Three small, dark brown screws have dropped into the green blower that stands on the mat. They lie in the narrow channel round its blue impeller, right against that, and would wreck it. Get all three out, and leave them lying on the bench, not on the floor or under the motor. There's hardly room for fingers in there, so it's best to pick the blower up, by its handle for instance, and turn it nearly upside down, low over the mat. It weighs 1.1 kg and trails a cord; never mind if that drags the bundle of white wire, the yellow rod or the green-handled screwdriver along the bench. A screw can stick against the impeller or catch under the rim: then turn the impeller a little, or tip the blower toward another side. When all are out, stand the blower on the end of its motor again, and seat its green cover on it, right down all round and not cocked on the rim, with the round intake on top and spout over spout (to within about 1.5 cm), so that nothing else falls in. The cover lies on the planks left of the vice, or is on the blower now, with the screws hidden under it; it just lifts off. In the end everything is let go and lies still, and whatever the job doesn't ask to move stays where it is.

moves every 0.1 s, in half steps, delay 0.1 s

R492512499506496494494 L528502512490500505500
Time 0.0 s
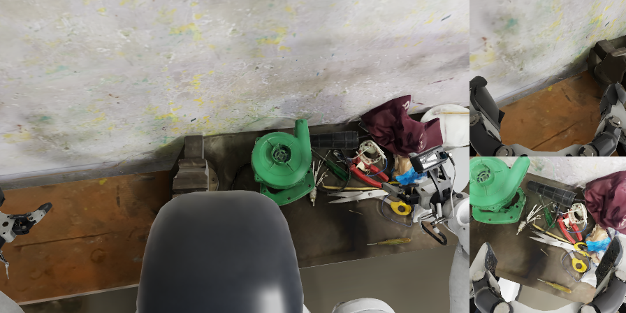C567 R601723335465559573591502542121e606723221 L377717323530527592595498469121e409740221

R482522496514490490494 L555506525480500510500
R477528494514490490495 L566500529480504514500e469486485
R479530495512490489493e474514472 L566500529480504514500e452476479
R477530494514488490494e474512472 L569510528476504515500
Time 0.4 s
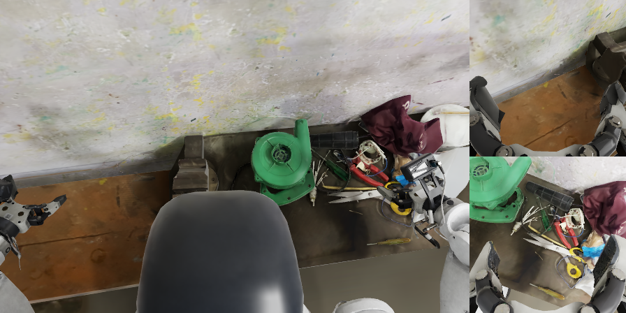C567 R598727335465555576588491547114e602726219 L386718327527539588595500470121e406738221

R477530492512490489500 L569506528478504514500
R477530494512490489493 L569500528481504512500e433464511
R474528495515488488494 L570500531480504514500e417452514
R478526497516490491495 L565510525478504516500
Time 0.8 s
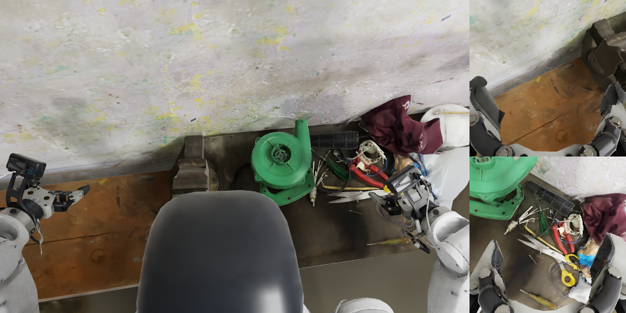C567 R594732333464551578583478552107e596730214 L399719333524555580595503469121e395733223

R478524497515490493493e472506476 L567508525481504512500
R477524498516490491494e479500474 L571504527483504511500e427440553
R477532492510490489500 L569502526484504509500e422428553
R475530493511490491493 L567506521485504512500
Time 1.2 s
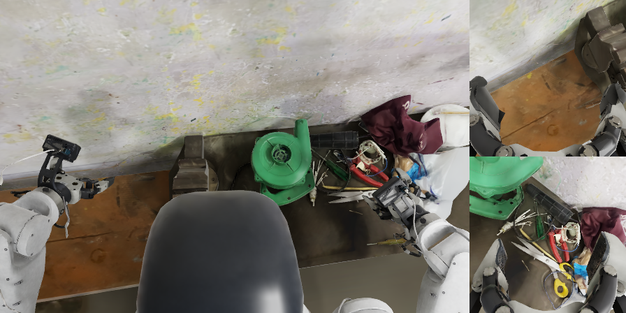C567 R590737333462545581576465555100e589733211 L412721338520567571595506468121e382724232

R476524496516490491494 L569508522486502510500
R479526495514490490495e493488472 L569506522489502509500e471448579
R477532492512490489493e502482471 L570504524491504507500e479450578
R477534492512488489494 L567506521493502508500
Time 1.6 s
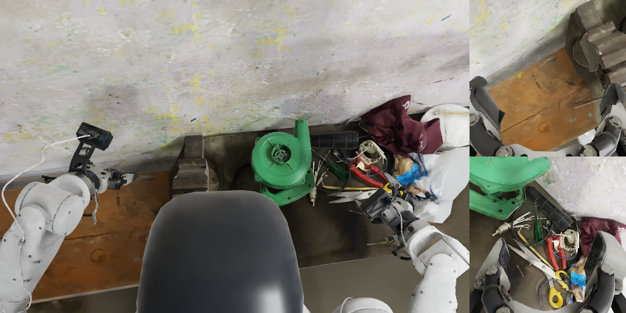C567 R586742333460538583569453555093e585733207 L425723342516575564594508467121e375714246

R477534492512488489500 L569506520494502506500
R481532493512490489493e528464474 L576506518495504502500e516478575
R479532493512490489493e541452472 L576506520495502502500e511464572
R477538488509488486495 L572508519
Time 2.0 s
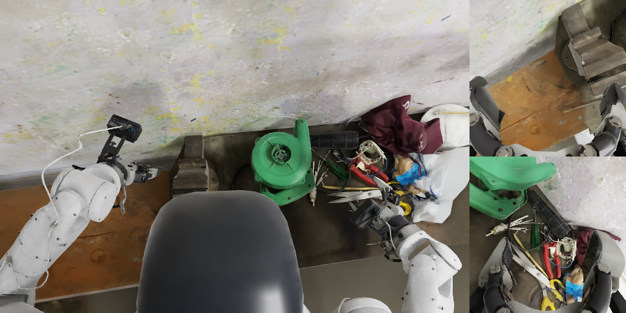C567 R582746332457532584561442554085e587729203 L439725346514578560593509466121e377710261

R476536490510488489493 L573508517
R477532492512488489494 L575510515497502501500e526468566
R479534493512488489500e516486497 L573508515e528462567
R477532492512490489493 L572506519499502504500
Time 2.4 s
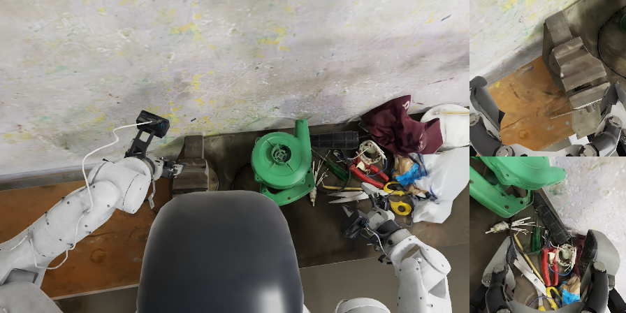C567 R578752331453528583551431552078e591725201 L453727349514580559593509466121e382705274

R477532492513490488494 L574508517
R477532494513488488500 L575510515497502503500e547472561
R487522495506492494500 L544506509e523466538
R488520498506494494494 L542502513
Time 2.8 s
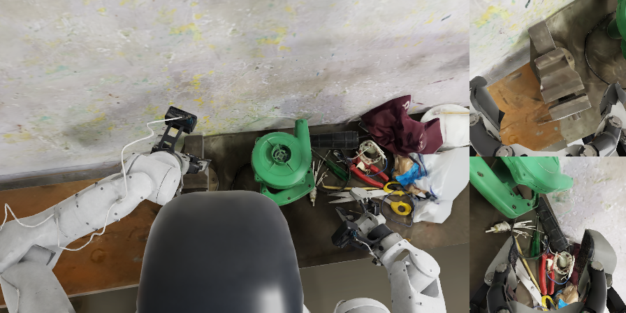C567 R574757330449525582541423549072e593724201 L467729351513581557593510464121e391701285

R484520499512492489494 L556506515
R478528497515490488495 L576510514497500501500
R478528497515488488493 L573512515e558470547
R478528497514488490494 L573510517497502501500e557464543
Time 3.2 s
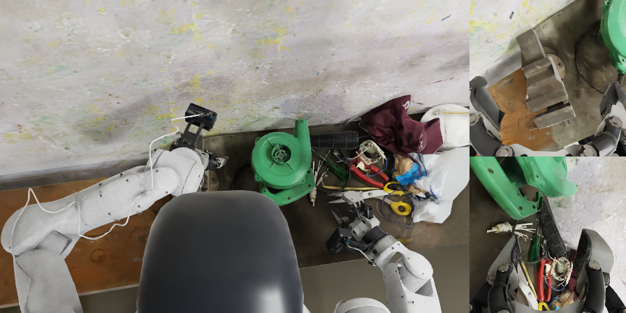C567 R570762329446521581533416543066e593724203 L479731354513582556593510465121e399698292

R480526497514490490500 L568510517
R479528499513490488493 L573512515499500504500
R479528499515488488493e511506518 L574516513
R478526501515488488495 L572514512
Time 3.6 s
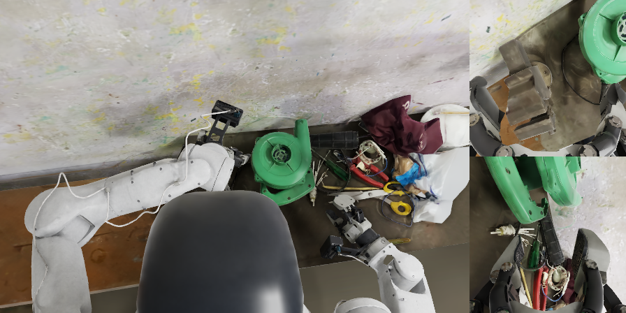C567 R566767329441517579522409536058e594726205 L493733357512583555593511464121e411694299

R480528502513490488500 L570518512498500499491e563484520
R479524505515490488500 L571520510498500499491e566484517
R480524508515488488500 L568518511501500503494
R482526509515488488500 L570522505499500502490
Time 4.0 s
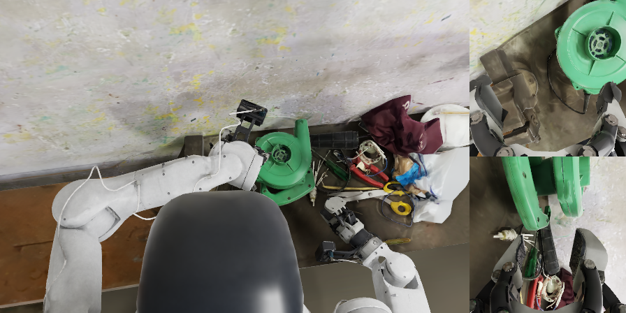C567 R562772329437515576511405528055e594728209 L507737359512583554593510464113e425693303

R482524511515490488500 L570524505499500502491
R482524511512490489500 L564524505500500500494
R489514509508494494500 L542518502
R491512507508496496500 L534516501500500500490
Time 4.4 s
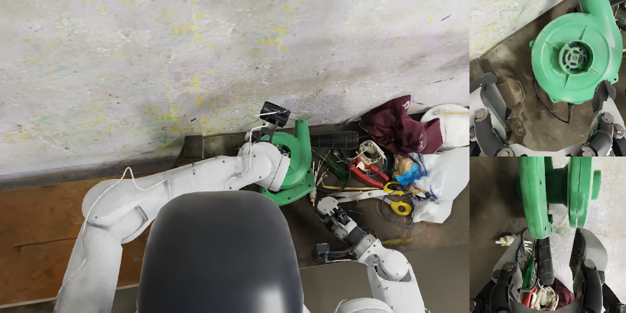C567 R559776330433513573502402519055e594731214 L520741360512583554593511464104e438694303

R492512506508494494500 L533514503499500502490
R490512505506494494500 L534514499499500502494
R492508506506496496500 L527510503
R494506504505498498500 L521510501
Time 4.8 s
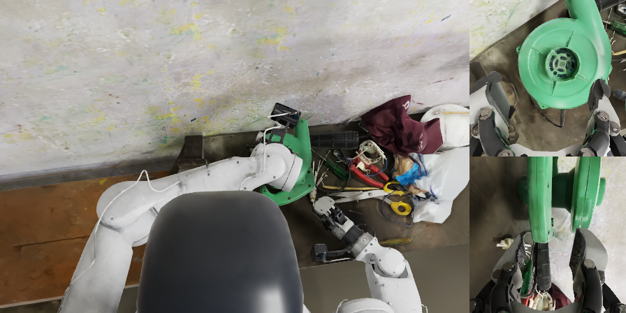C567 R557778331431512571498401514055e594733217 L527743360511583554593511464095e445694302

R495506502503498497500 L517508500
R495504502 L515508501
R497502503503498499500 L513506500
R497504503 L511506499
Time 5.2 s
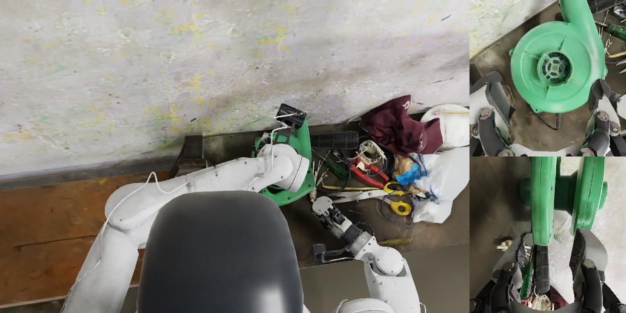C567 R556779332430512570496401512055e593733218 L530745361511583554593511464095e448695301

R497504503503498499500 L511504499
R495504502503498497500 L510504501
R497502503 L508504501
L504502499
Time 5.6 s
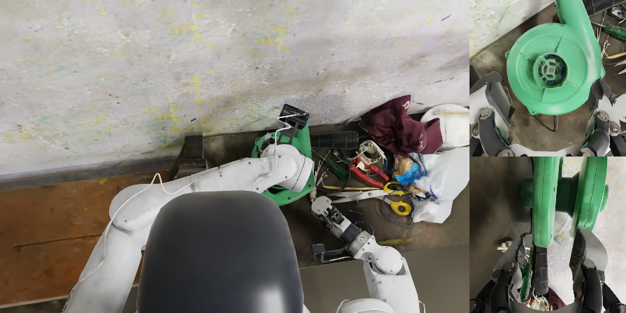C567 R556780332429511570494401511055e593734219 L532745361511583554593511464095e450695300

hold
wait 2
R479512518 L502518505
R458524536 L502536511
R464516530 L500532506
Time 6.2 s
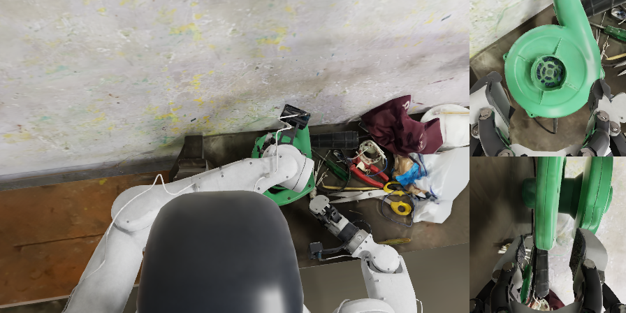C567 R553782334429512570494401510055e592735221 L532747362511583555593511464095e451696300

R469508529 L499530504
R465508534 L502530507
R457502540 L500534506
R458498541 L499530504
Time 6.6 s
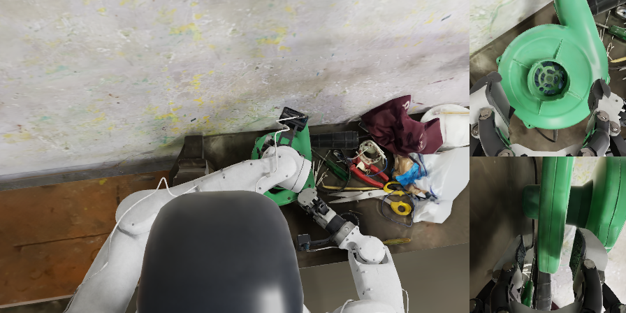C567 R546784341429512570494401510055e588739226 L532753363511583554593511464095e453699298

R460498541 L499528502
R461498539e496508537 L501526503
R477498524e504502525 L502516501502498501460
R491500507 L500506500502498501460e505514493
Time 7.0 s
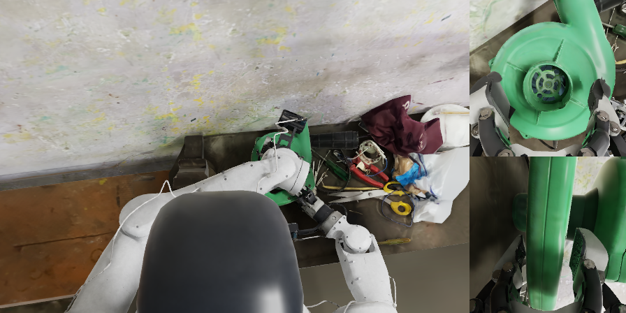C567 R538784348429511570495401510055e586742232 L532758364511583555593511464089e454701297

L501502498500500500460e502510494
L501504496496500499460
L501504496498500499460
L502504494498500499460
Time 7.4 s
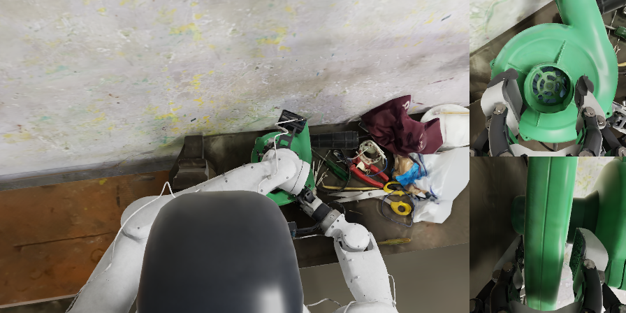C567 R538784348429511570494401510055e586742233 L532758365510583556593512465063e454703296

L502504494498500499460
R500500500500500500460 L504476495
R500500500500500500460 L506448494
R500496500500500500460 L489428496503502499490
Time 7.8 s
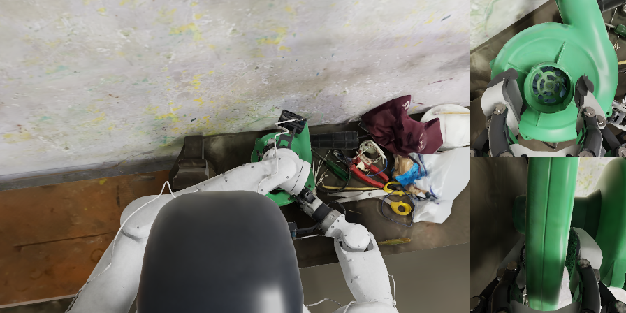C567 R538784349429511570494401510041e586742233 L532756363510584554593512465063e453702297

R503504499498500499462 L468426500510502497490
R501504498500500500462 L456444506509500499490
R501504498500500500462 L453450503507502498490
R501504498e512494502 L447450501509502499490
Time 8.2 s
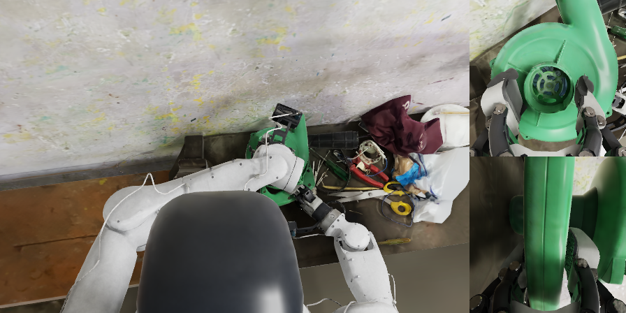C567 R538784349429511570495401510038e586742234 L527745362512582556593511464063e445697300

R501504498e514494503 L440448502510500497490
R501504498 L437458499510500497490
L430470499507500498490
L431478497507500498490
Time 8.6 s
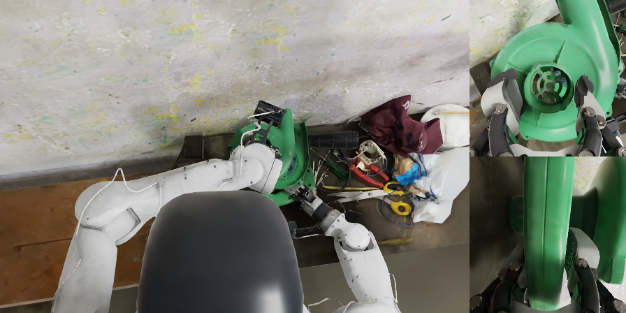C567 R538784349429510570495401510038e588741234 L515738361513580559593511464063e431696302

L431482497505500498490
L427490496
L423494497504500499490
L452496498
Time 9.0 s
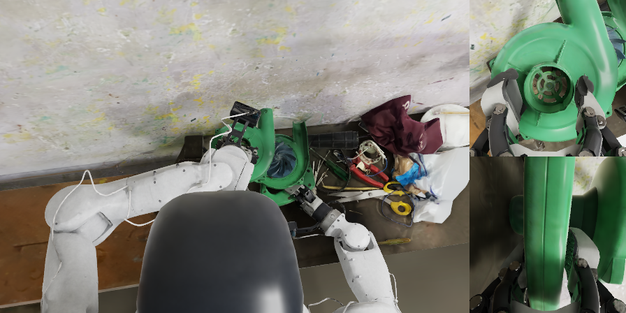C567 R538784349429510570495401510038e588741234 L501736360514578561593511464063e417696300

L454496499
L440494496505500498490
L420494498
L452496498
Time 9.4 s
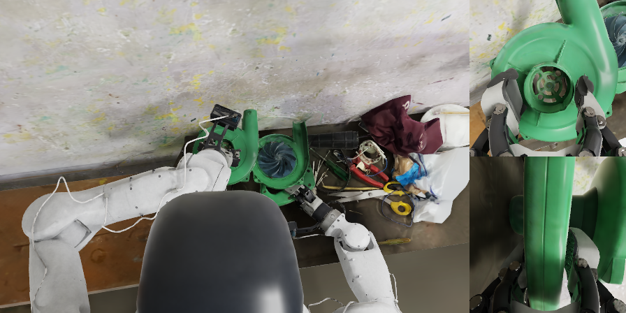C567 R538784349429510570495401510038e588741234 L489736358514577562593511464063e406697296

Re509494503 L454494499
Re509494503 L442492497504502499490
L422494498507500498490
L452494498
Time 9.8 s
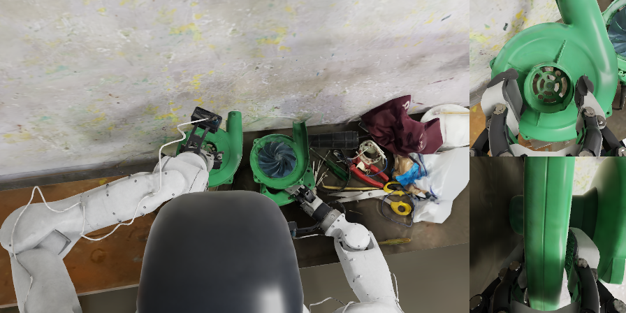C567 R538784349429510570495401510038e589740234 L478736357515576563592511464063e396698290

L453496496
L440494496
L420494500504498499490
L449494499
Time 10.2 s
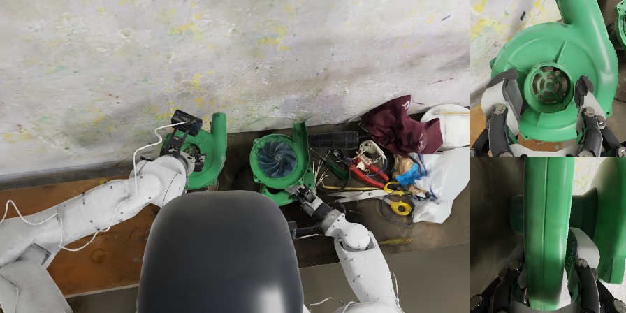C567 R538784349429510570495401510038e589740234 L467736356516576564592511463063e387698283

L450496498
L440494496504500499490
L427494498506498500490e455502440
L450494498e473506457
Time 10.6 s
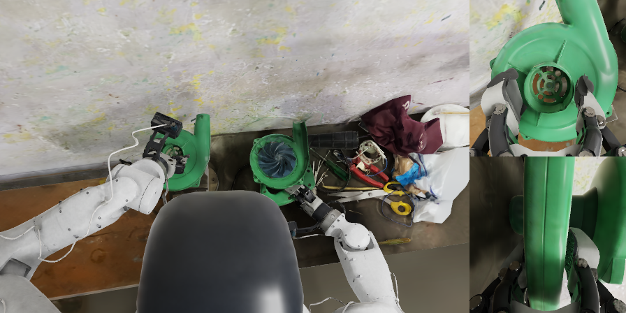C567 R538784349429510570495401510038e589740234 L456736355517574565592511464063e379697274

L460496499
L461494501
L460494501
L468494502504500499490
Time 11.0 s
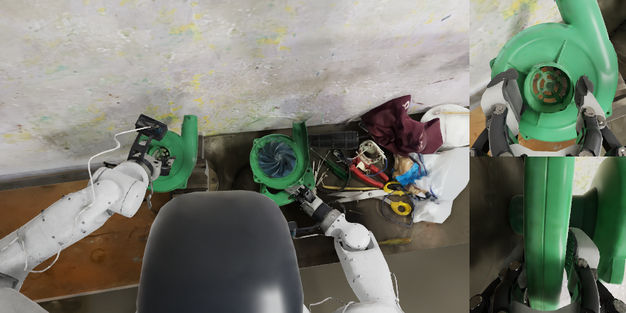C567 R538784349429510570495401510038e589740234 L448736354517574565593511464063e374697267

L474494502
L477496500
L482494502
L484494503
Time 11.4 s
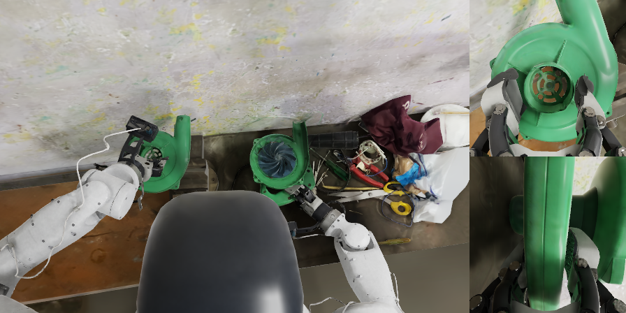C567 R538784349429510570495401510038e589740234 L444736353517573566592511464063e371696263

L486494504
L486494504
L487494502
L489494502
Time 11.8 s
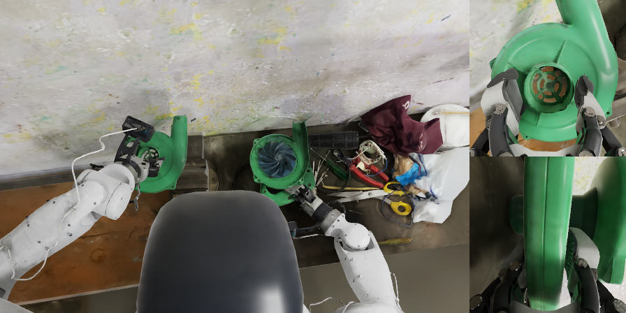C567 R538784349429510570495401510038e589740234 L442736353517573566592511464063e370695261

L492494504
L496494505
L497494503
L497494503
L496494505
L497496503
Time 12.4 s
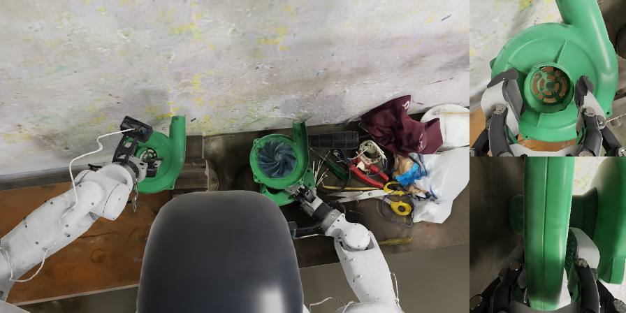C567 R538784349429510570495401510038e589740234 L441736353517573566592511464063e370694260

hold
hold
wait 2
R500468494495504496490
R500432487491506495490
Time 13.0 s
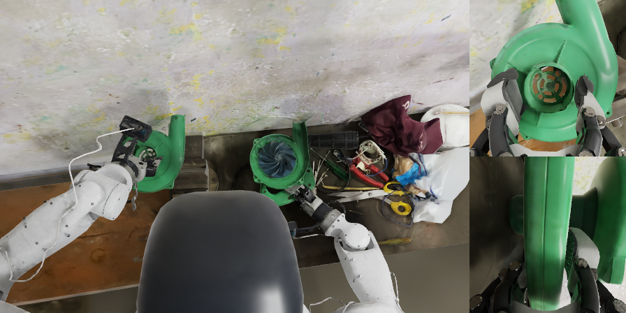C567 R538783349430512570494401511038e590740233 L441735353517573566593511464063e369694260

R501426485486512491490
R496434494481518487465
R492442497479520488468
R492442499479520488468
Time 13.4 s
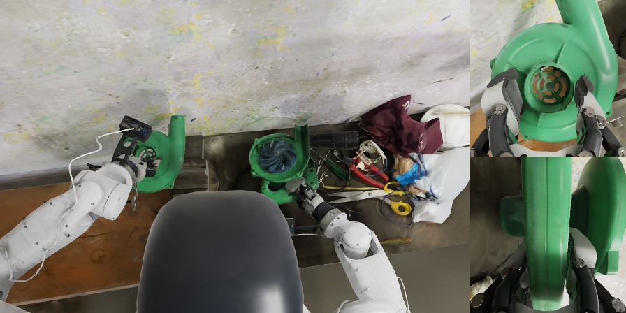C567 R539775347440530574487405528032e594735226 L441735353517573567593511464063e369694260

R489440501478520490468
R487438502479520493490
R484438503480520495490
R481438506482522498490e471526522
